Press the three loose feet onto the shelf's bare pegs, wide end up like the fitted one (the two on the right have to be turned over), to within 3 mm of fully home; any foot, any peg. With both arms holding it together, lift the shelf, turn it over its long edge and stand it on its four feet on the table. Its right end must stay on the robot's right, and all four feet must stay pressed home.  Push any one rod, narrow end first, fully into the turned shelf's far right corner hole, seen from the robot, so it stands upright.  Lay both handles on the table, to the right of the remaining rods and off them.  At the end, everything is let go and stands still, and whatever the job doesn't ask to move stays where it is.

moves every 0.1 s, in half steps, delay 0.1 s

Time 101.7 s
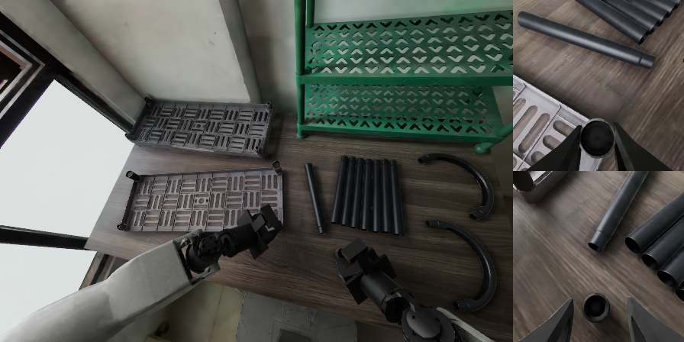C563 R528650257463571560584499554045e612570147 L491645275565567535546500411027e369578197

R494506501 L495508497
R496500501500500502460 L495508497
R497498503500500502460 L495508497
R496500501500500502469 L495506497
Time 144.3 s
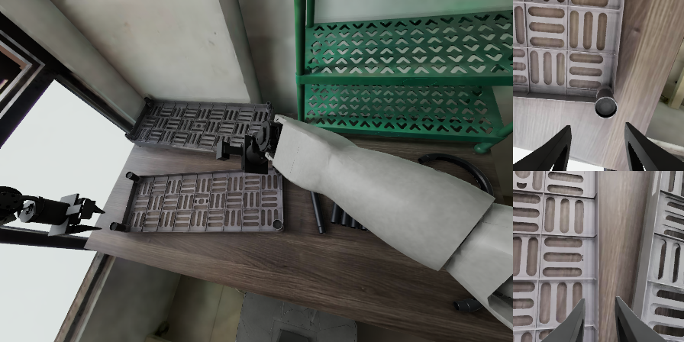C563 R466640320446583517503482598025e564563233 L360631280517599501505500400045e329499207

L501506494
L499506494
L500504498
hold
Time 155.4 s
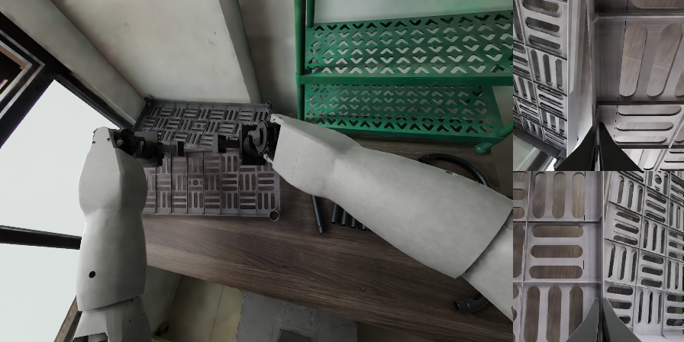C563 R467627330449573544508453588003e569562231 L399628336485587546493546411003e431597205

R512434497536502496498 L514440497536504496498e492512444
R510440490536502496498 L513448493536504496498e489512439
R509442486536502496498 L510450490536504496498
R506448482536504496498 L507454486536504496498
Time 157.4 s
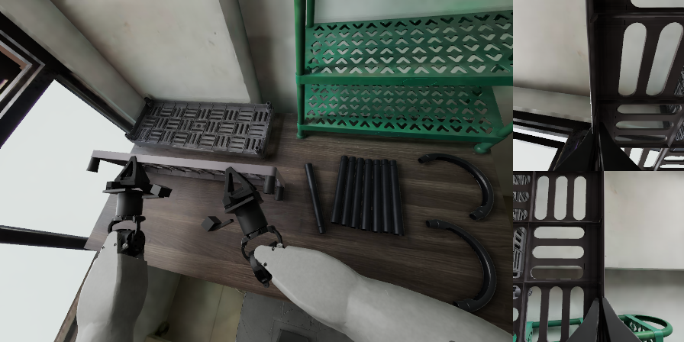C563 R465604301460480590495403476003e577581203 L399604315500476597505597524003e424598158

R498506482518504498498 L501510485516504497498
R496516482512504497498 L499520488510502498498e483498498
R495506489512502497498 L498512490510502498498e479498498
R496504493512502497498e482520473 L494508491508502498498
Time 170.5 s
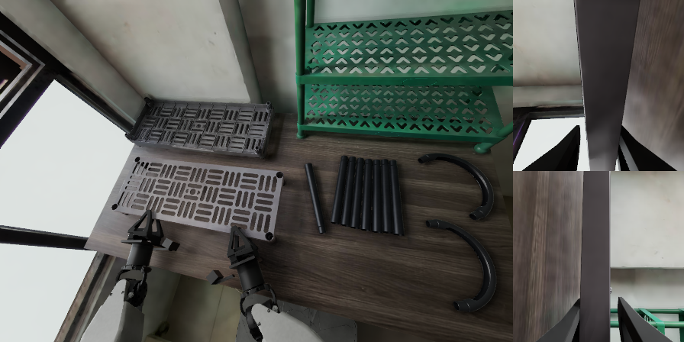C563 R460643273464504593501400505030e560598163 L392643288503507600499600493030e416592139

R500500502500500500513 L500496502502500502512
R500500502500500500508 L500498500500500500508
hold
hold
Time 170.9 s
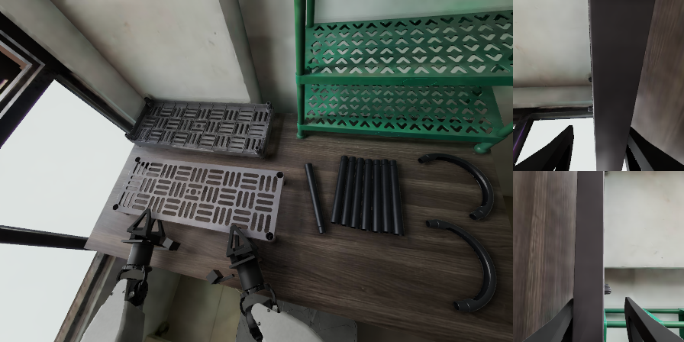C563 R460643274464504593501400504041e560598163 L392643288503506600499600494042e416592139

hold
hold
R500500500500500500517 L500502500500500500516
R500500498500500500517 L500502500500500500516
R500500500500500500510 L498500500500500500510
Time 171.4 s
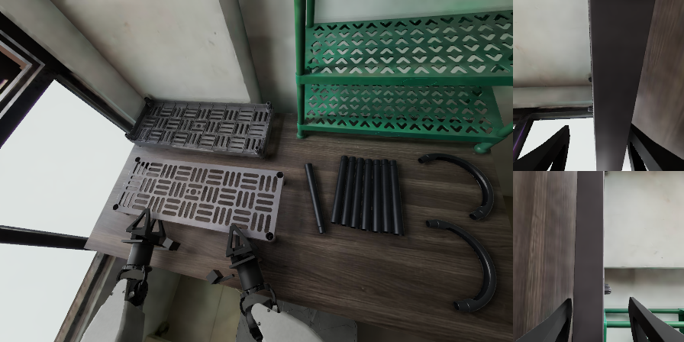C563 R460643274464504593501400504056e560598163 L392643288503506600499600494056e416592139

hold
hold
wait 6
R504500483500482500500 L495500479
R506500464500466500500 L491500457
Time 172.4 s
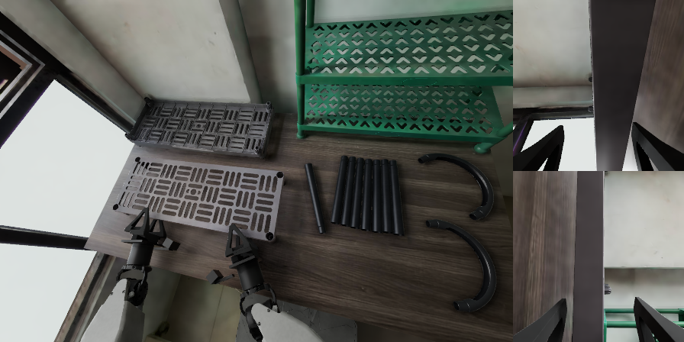C563 R457641271457503590503400505057e565597164 L392642288504506600498600494057e415591137

R523500456502456498500 L491496449
R538508459501454494500 L490494445
R540484477498476498500 L493462467
R540456493495496503500 L499432488
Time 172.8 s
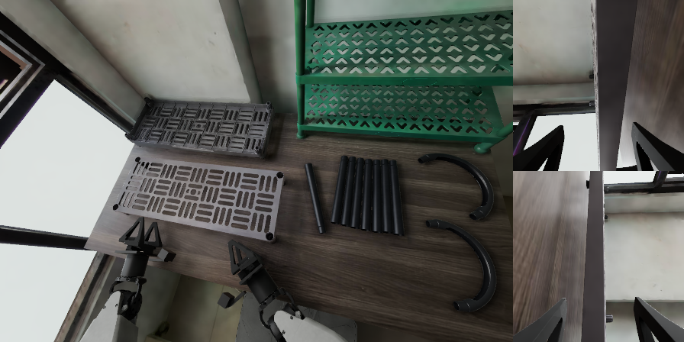C563 R463641264437505577500400507057e577593164 L390638279504507600498600493057e415588131

R534426495488510513500 L513420501499502496500
R531410491485514516500 L524424507497502495500
R539434492479518517500 L554452511480508482500
R547460498478520519500 L575476516465514471500e492494493
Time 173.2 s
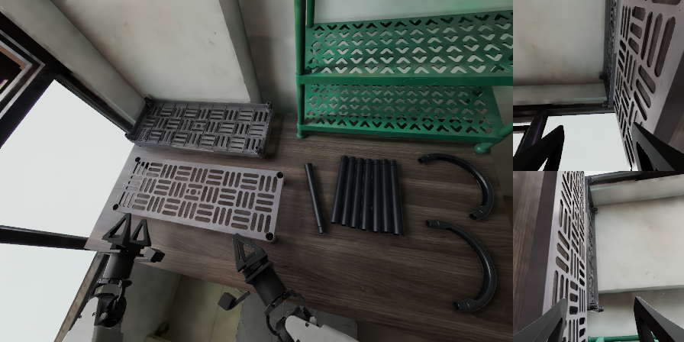C563 R467624264442505581512402515057e583590161 L394626282506513599503599486057e415586128

R558492514470528523500 L595488522459518464500e490502508
R562504521464534530500e495502460 L606490528459522462500
R562512521460536533500 L601484533459520464500
R558510522462536533500 L603478539461520463500
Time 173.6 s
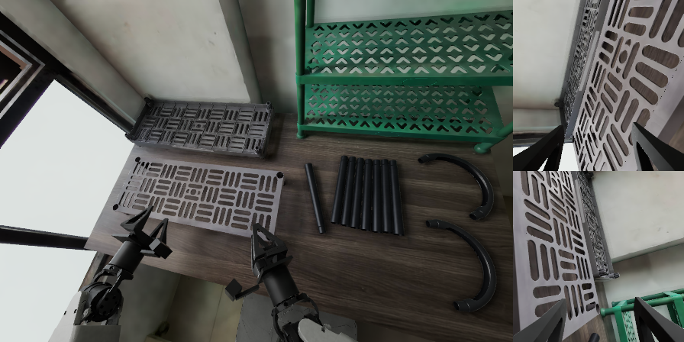C563 R480624269460517590536413532057e583590153 L414628284526541587525584453057e414587131

R558510524462536533500 L607478540461518463500
R552510522462536533500 L605482541459518464500
R549510520462534533500 L603484541459518464500
R552510522463536535500 L602482543459518462500
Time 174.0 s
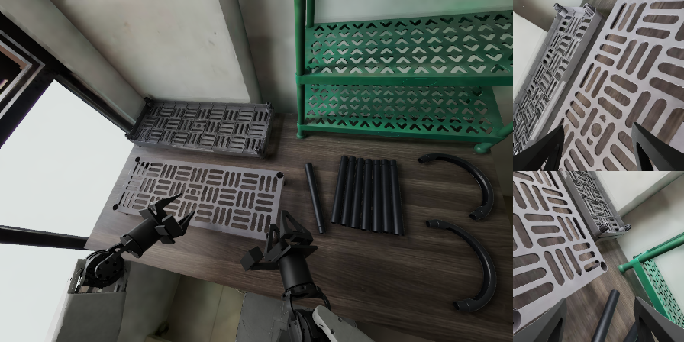C563 R494626276479534591564434540057e578592147 L436625290550555567536557426057e415593145

R555510525463536535500 L601486541459518462500e534534607
R550510524462536533500 L601488540457518462500e542528608
R546508523463534535500 L603488541457518462500
R548506524463536535500 L613490539457518460500
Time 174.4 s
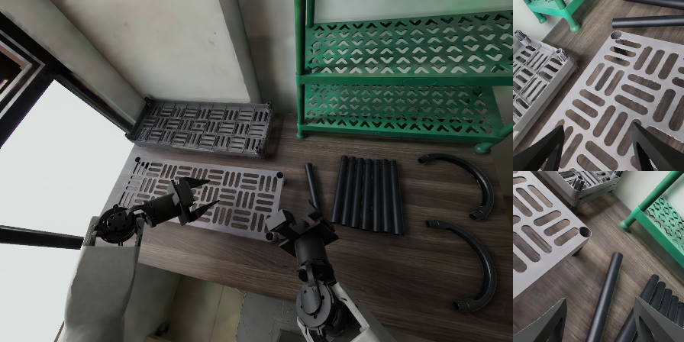C563 R509628283493557582588466532057e565596145 L458624296574556537534515407057e421599167

R541512528464534534483 L601500541469512472500
R533516530464534534483 L591512542482508481500
R519530541469528529491 L570518528492504490500
R513544550475524524500e442512562 L549522516495500495500
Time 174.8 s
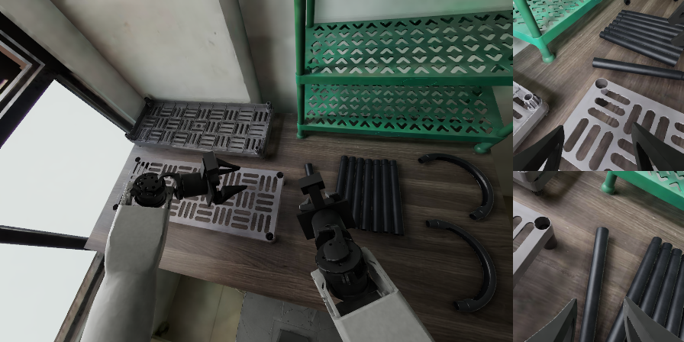C563 R518631289496572570598489516039e553599149 L473625303582550526530501405057e427600179

R506544546481516516500e466506561 L524514505
R506524546488512511500 L509506504
R508510527495508505500
R498504511
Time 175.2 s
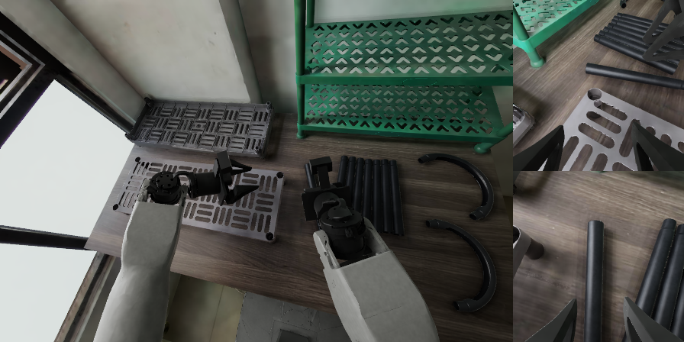C563 R520638297496578562600499507039e545600156 L477628303583550525530499404057e430601180

R492502500
R495500497
Re509500502
Re509500502
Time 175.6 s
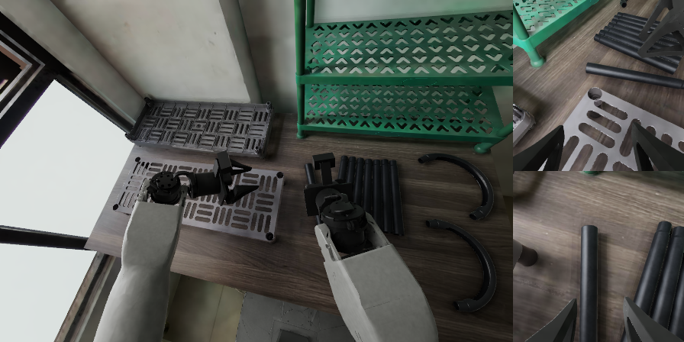C563 R518638297495578562600500508039e544600158 L477628303583550525530499405057e430601180

hold
R504502501
hold
hold
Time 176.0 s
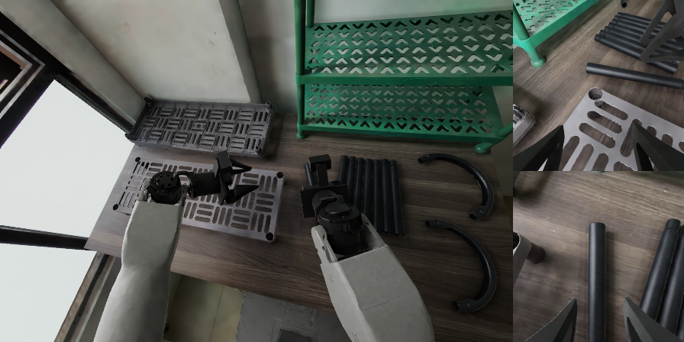C563 R517638296495579562600500508039e544600157 L477628303583550525530499405057e430601181

hold
hold
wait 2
R498516517487500499500
R495536532477500499500
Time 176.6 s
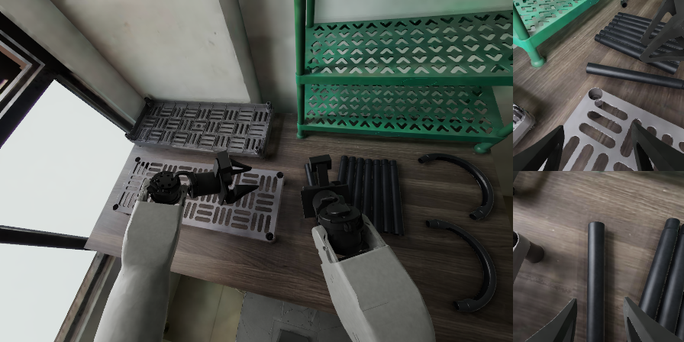C563 R515641296494581558600502508039e549599163 L477628303583550525530499405057e430601181

R504544554472498496500e596472633
R512544567470500492500e586462649
R517542560474502491500e565462629
R515540550480502494500e550466606
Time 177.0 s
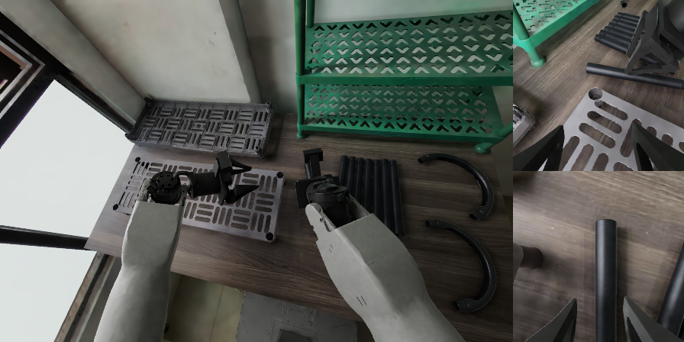C563 R515647303495588548600501508039e558596176 L477628303583550525530499405057e430601181

R511534541489500496500e538470580
R513526532e530478553
R516516519
R508514507
